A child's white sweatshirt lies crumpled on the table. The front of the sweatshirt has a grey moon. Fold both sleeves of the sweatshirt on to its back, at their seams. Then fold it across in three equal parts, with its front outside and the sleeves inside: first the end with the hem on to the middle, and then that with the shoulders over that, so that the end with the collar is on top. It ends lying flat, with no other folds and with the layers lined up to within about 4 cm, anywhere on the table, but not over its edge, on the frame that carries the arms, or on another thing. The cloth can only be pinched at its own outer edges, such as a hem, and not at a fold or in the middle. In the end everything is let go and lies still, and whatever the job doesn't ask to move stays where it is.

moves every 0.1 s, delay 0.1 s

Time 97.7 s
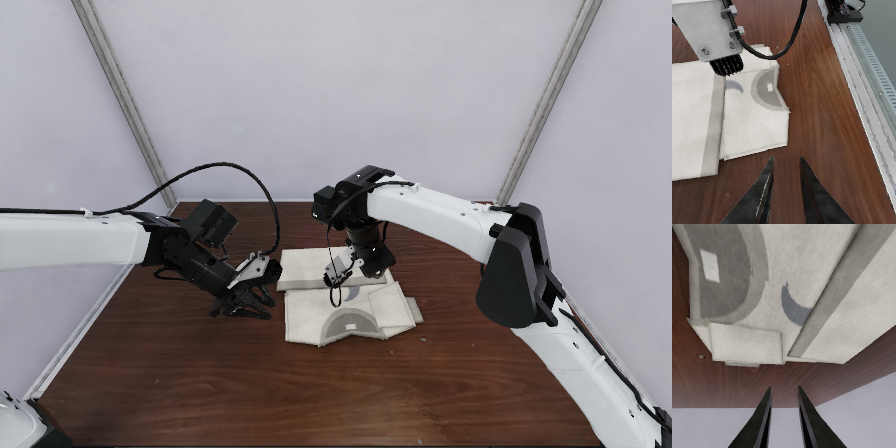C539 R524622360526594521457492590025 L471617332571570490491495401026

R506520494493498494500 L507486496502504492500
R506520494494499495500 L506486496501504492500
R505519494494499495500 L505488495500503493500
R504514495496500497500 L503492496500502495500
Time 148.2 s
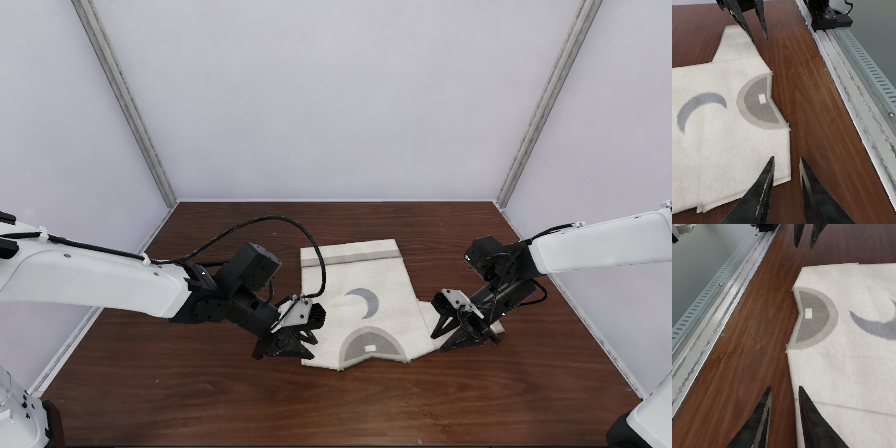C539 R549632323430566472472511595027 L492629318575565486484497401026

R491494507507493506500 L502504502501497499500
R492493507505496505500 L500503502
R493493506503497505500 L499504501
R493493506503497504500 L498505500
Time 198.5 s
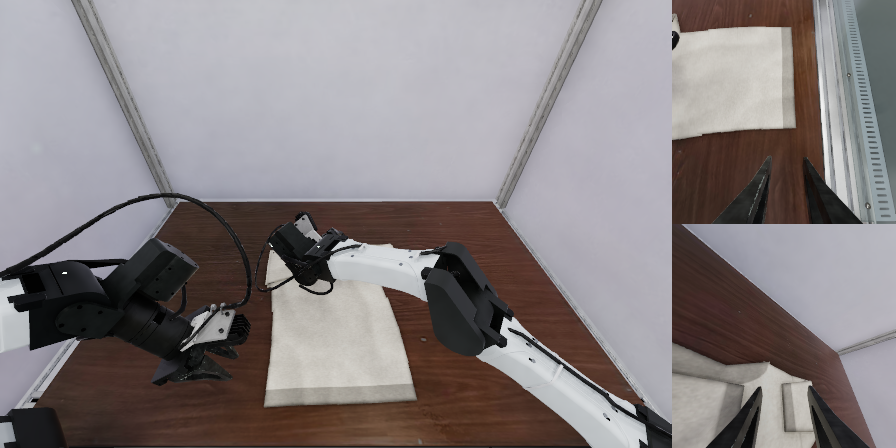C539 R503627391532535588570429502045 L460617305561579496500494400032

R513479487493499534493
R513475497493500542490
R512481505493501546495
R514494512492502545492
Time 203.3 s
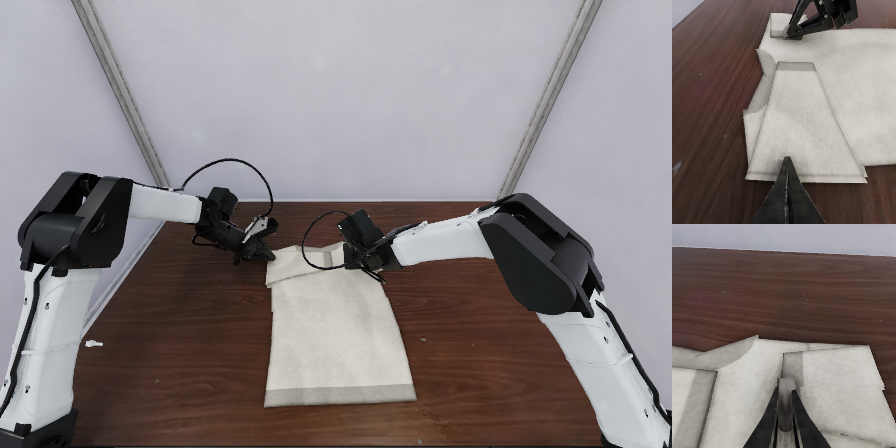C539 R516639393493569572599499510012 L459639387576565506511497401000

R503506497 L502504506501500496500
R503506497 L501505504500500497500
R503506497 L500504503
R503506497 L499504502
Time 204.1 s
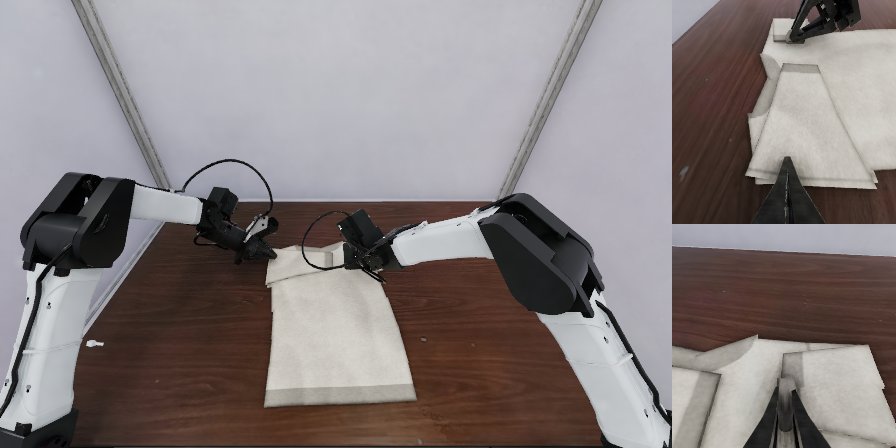C539 R516639393493569573599499510011 L460639388577563507510499401000

R502505498 L499504501
R502504497 L499504501
R502504497 L499504501
R502504498 L498504500
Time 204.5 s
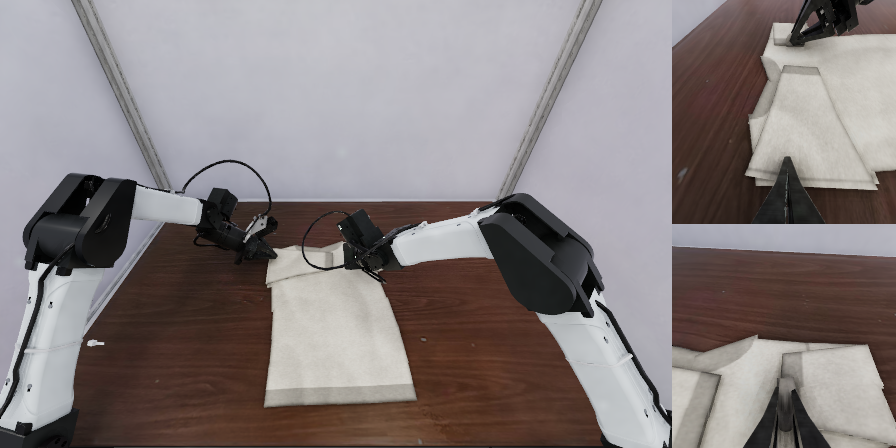C539 R517639393493568573599499510011 L460639389579561507510498401000

R502504497 L498504500
R502504498 L498503499
R502504498 L498503499
R502504498 L498503499
R502504498 L498503499
R502504498 L498503499
R501504498 L498503499
R501504498 L499502499
R501504498 L499502499
R501504498 L499502499
R501504498 L499502499
R502504498 L499502499
R501504498 L499502499
R501504498
R501504498
R501504498
R502504498
R501504498
R502504498
R501504498
R501504497
R505489498
R509474498498500500490
R515458498
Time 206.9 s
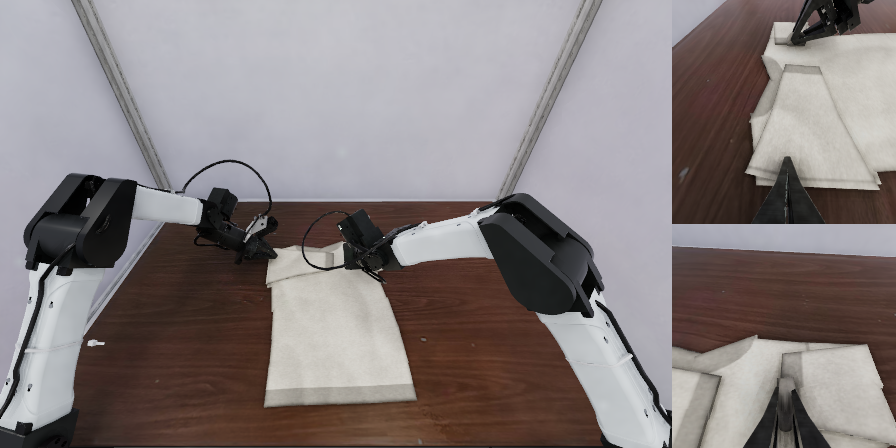C539 R517639393493569572599499510011 L460639389579562507510499401000

R519442499499500502490
R520425503502500504490
R518408508506500507490
R506391513511500510490
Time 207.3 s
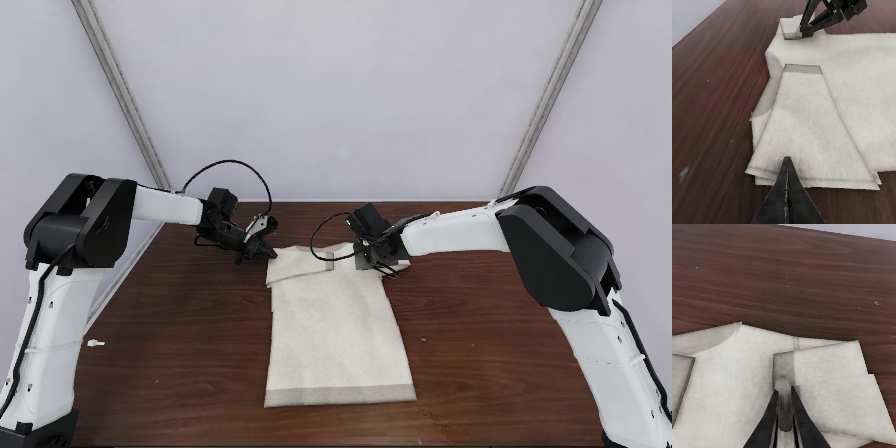C539 R525638388499578562599493511011 L460639389578562507510499401000

R496378517515500512490
R481376519517500513490
R470378521518500514490
R460389517518500514490
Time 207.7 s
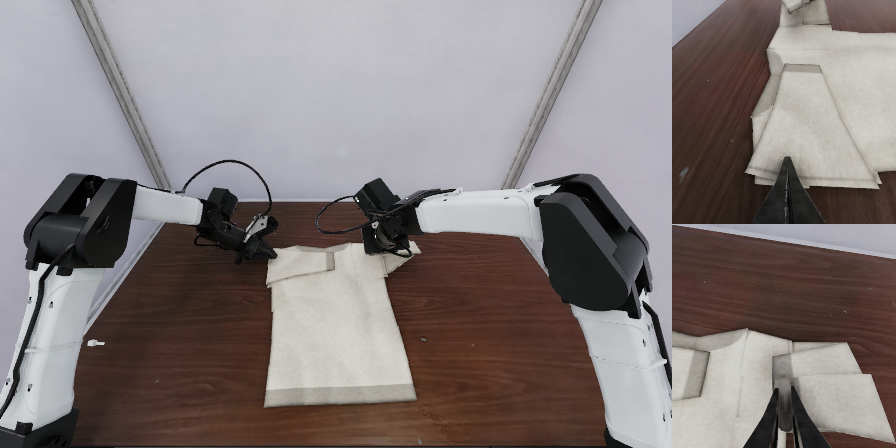C539 R528624388499581559599493511011 L460639389578562507510499401000

R453402512517501513490
R446425507515501513490
R445446505513502511490
R451463505512504510490
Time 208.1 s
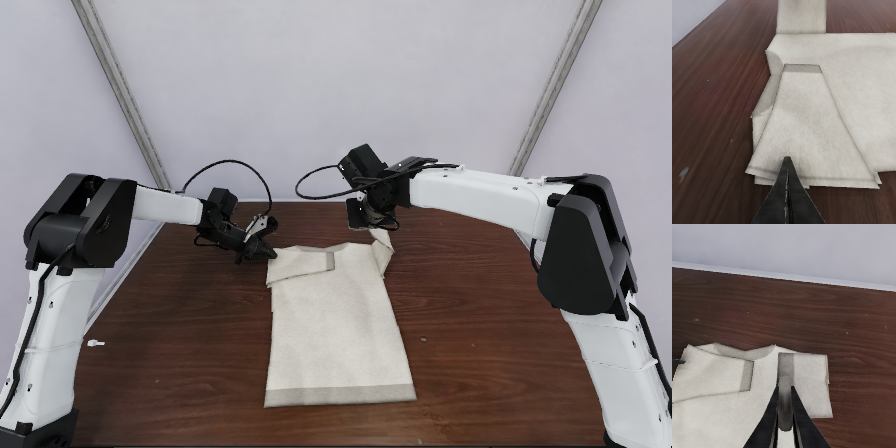C539 R516608389492578562599498515011 L460639389578562507510499401000

R455465509513505511490
R456463512515505513490
R456461513517505515490
R455462514517504516490
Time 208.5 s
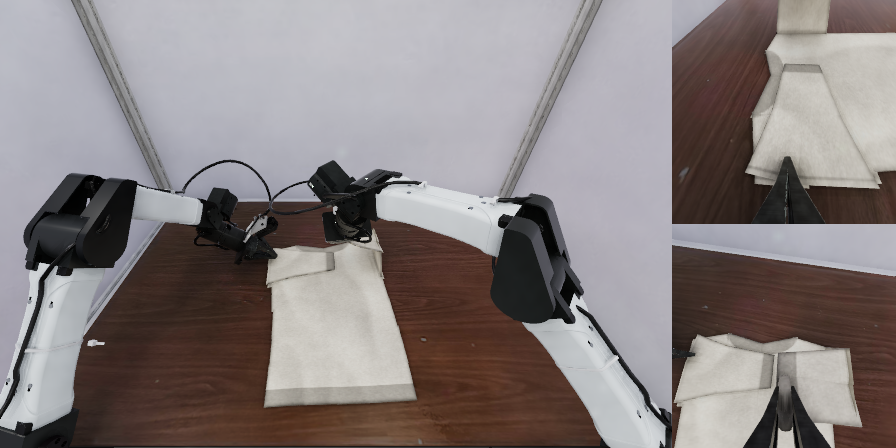C539 R504616386493580559599497516011 L460639389578562507510499401000

R453463514517504516490
R462455517518504516490
R473447517518504515490
R484440517517505514490
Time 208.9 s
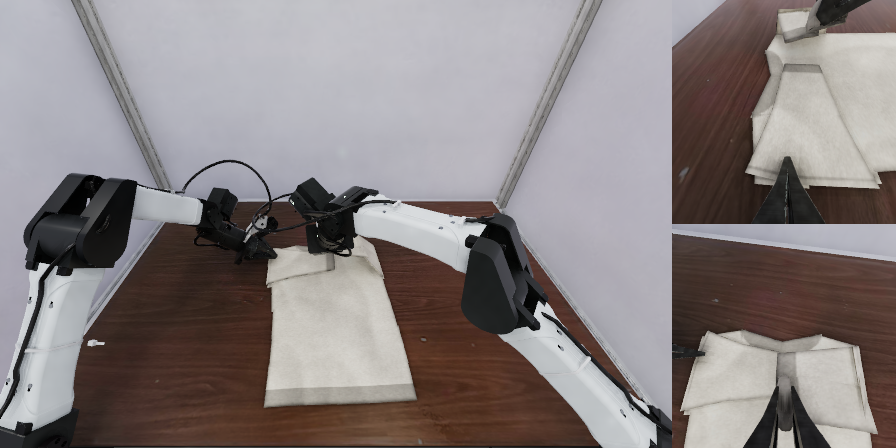C539 R495624384491580559599498517011 L460639389578562507510499401000

R486435519518505515490
R486435519517505515490
R485435519517505515490
R486437518516504515490
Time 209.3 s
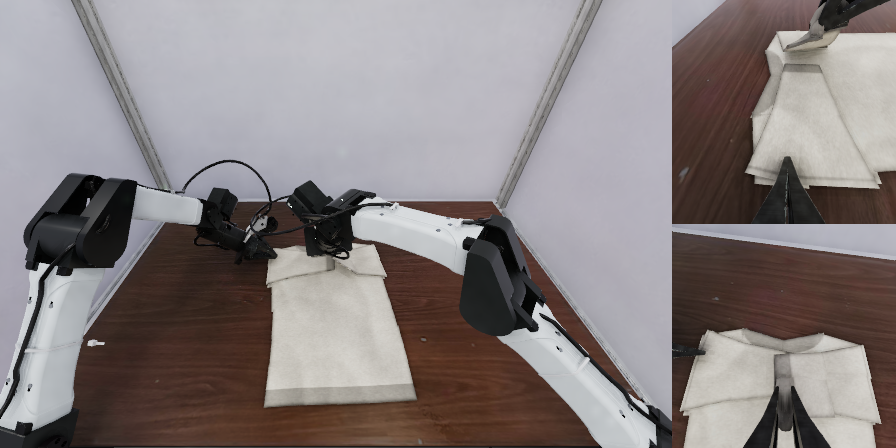C539 R495624384492579561599498516011 L460639389578562507510499401000

R486441516515503514490
R489453512512502512490
R491465508508501509490
R493481505505500506490
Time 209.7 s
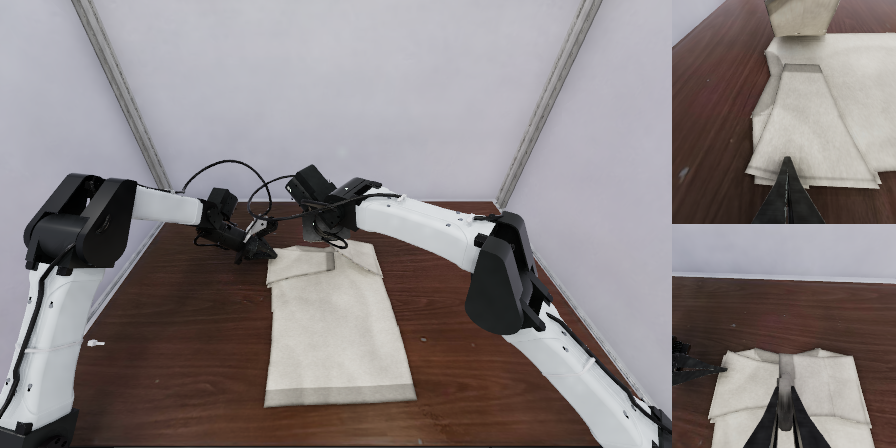C539 R492611388487571569599506512011 L460639389578562507510499401000

R495496502
R498507499
R500510498498499498490
R501511497498499497490
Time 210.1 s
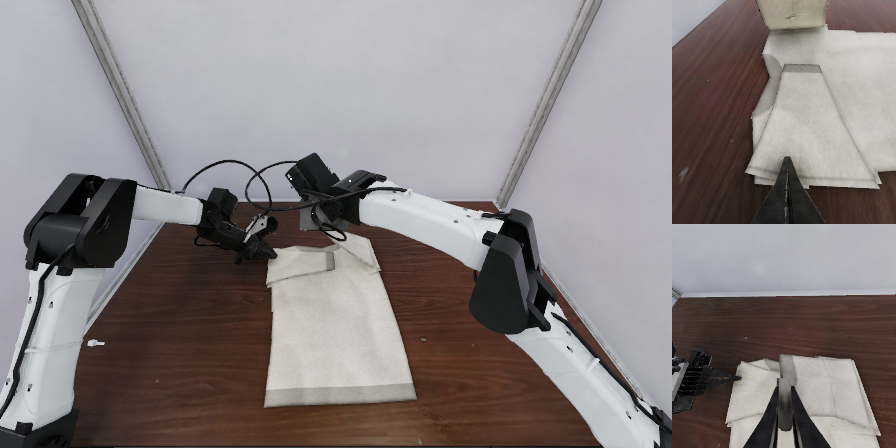C539 R491606390484567572599511512011 L460639389578562507510499401000

R501511497497499497490
R501511497498499497490
R501510497498499498490
R501510497498499498490
R500509498498499498490
R499503499
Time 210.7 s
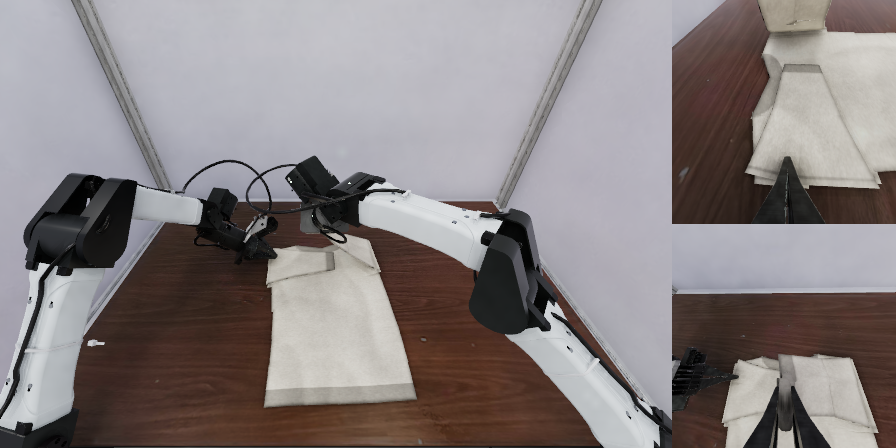C539 R491608389485568572599509512011 L460639389578562507510499401000

hold
hold
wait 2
R491513499
R484525499501498501490
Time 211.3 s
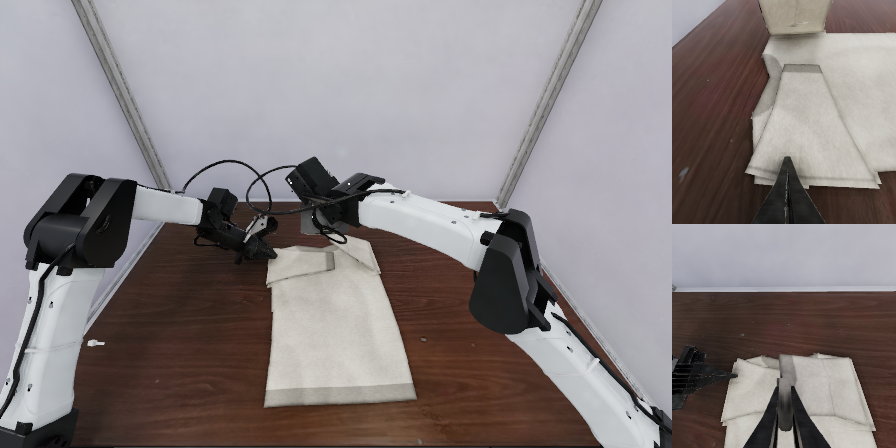C539 R491608389485569571599509512011 L460639389578562507510499401000

R477536499501497501490
R474548500501497501490
R477556501501497499490
R481558502502498498490
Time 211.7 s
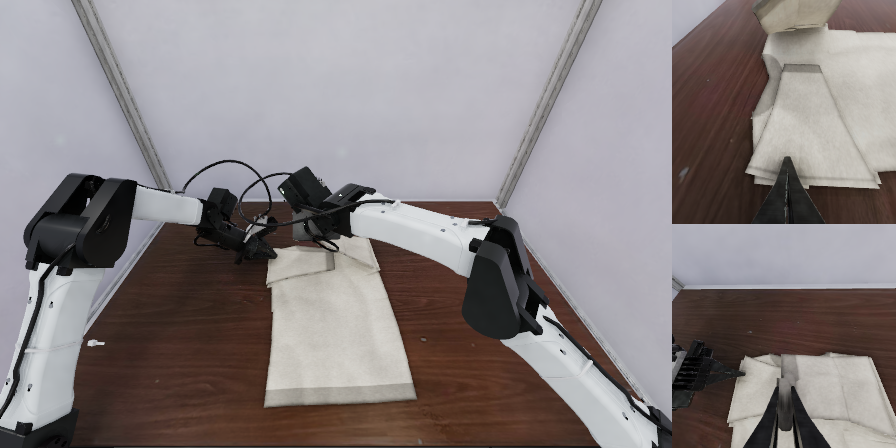C539 R485614388481567572598511515011 L460639389578562507510499401000

R485554503503498498490 L499496500
R487550504504498498490 L498490500
R493546504503499499490 L495482499500500500514
R498543505503500499490 L492473499499500500510
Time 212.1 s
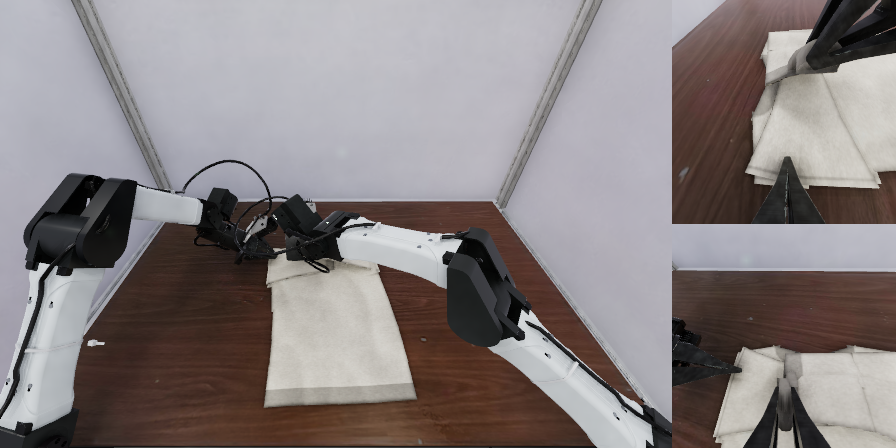C539 R480627387480567571598509519011 L460639389578562507510499401000

R502533504502501499514 L488465500500500500523
R502523505502501499510 L486457502501501499514
R502515505502502499520 L490458506504501498510
R503514504502502499511 L496459508506501496500
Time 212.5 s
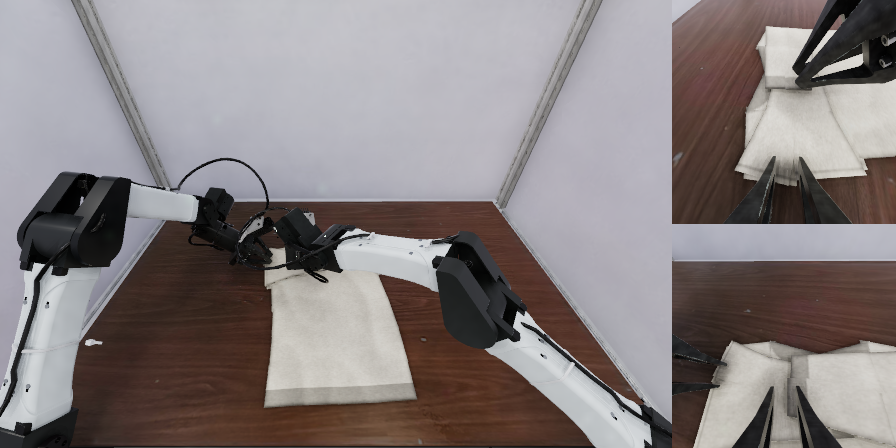C539 R479633387479566572597509520023 L456639386576565504512492401023

R504515503501502498508 L503460509508502494500
R505515503 L506460510509502494500
R506516502500502497500 L507460511509502493500
R506514501 L507460511509502493500
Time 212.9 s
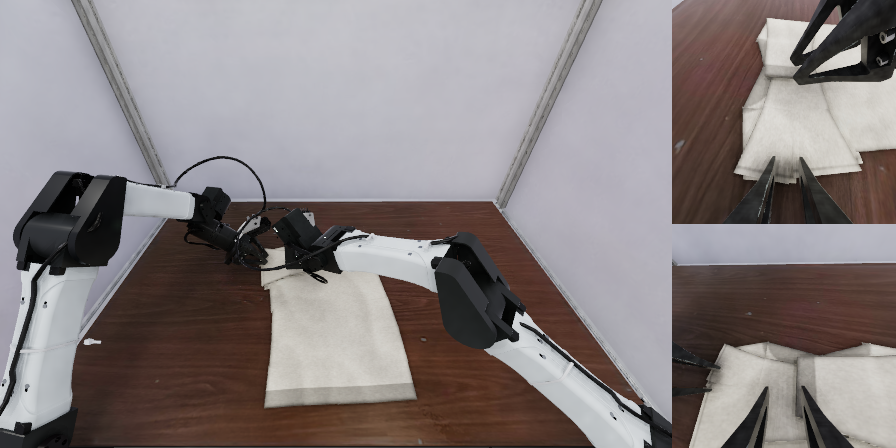C539 R479633388479565573597510520032 L454639386574567503512491401024

R504509500 L507461512509502493500
R503503500 L507464512509502493500
R501498501 L507471510508502493500
R501497500 L507483504504502494500
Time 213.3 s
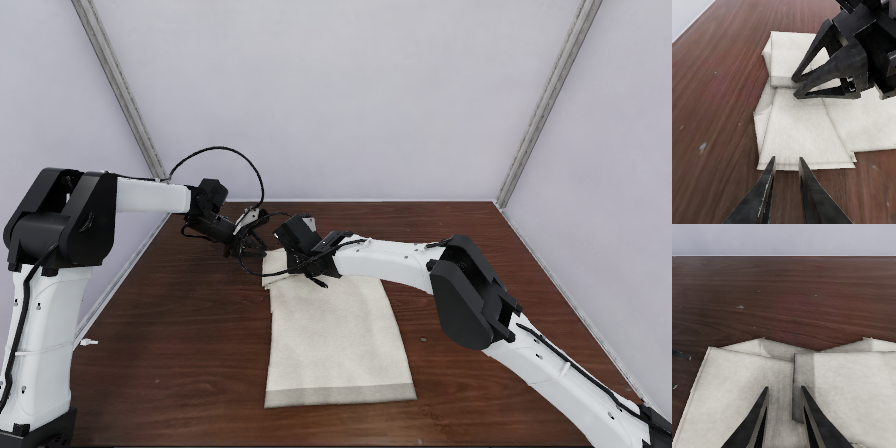C539 R480637388481566573598507519032 L454632388575566506512496401024

R500497500 L505496500501502496500
R500497500 L504503500
R500497500 L502505500
R500497500 L501505501
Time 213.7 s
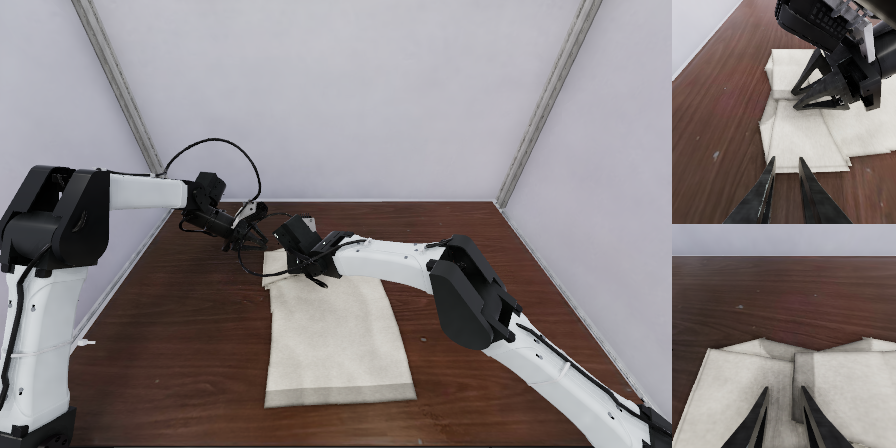C539 R480637388481566573598507519032 L456628388578562507510498401024

R500497500 L501506501
R500497500 L500506501
R500497500 L500507500
R499497500 L500507499
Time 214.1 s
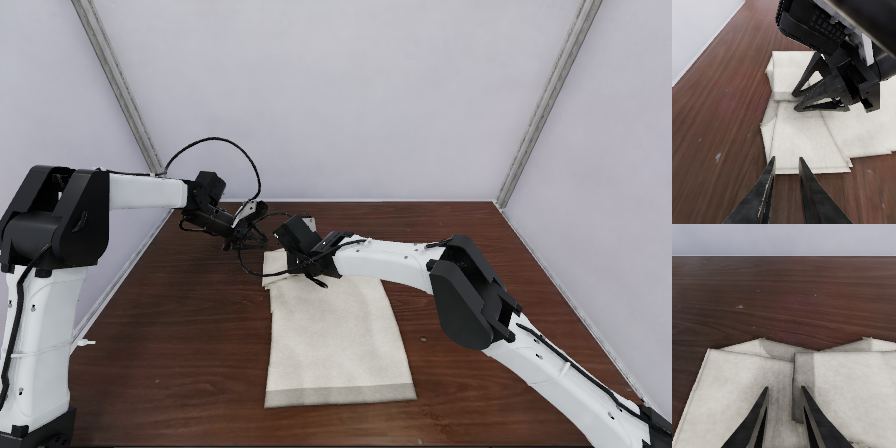C539 R480637388481566573598507519032 L456627389578562507510499401024

R499497499 L500507499
R500497500 L500507499
R500497500 L500505499
R500497500 L500502499
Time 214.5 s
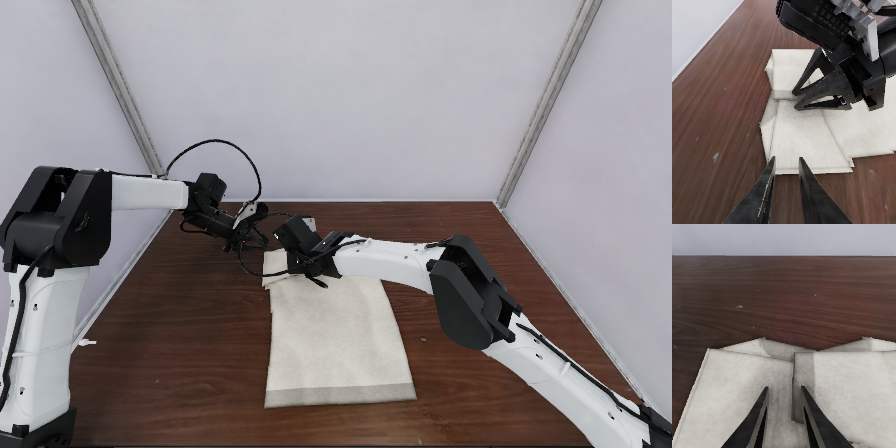C539 R480637388481566573598507519032 L456629389578562507510498401024

R499497500
R499497500
R499497500
R499497500
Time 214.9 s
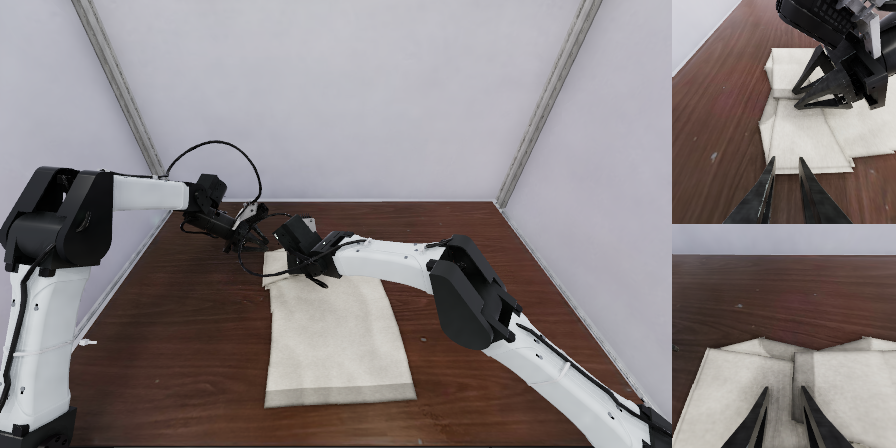C539 R480637388482566573598507519032 L456629389578562506510498401024

R499497500
R499497501
R504485488499495499500 L495488492499500502500
R510474476498491497500 L491477485499500503500
R519465459495482495500 L490471469497501505500
R520457450494475495500 L491465456497502507500
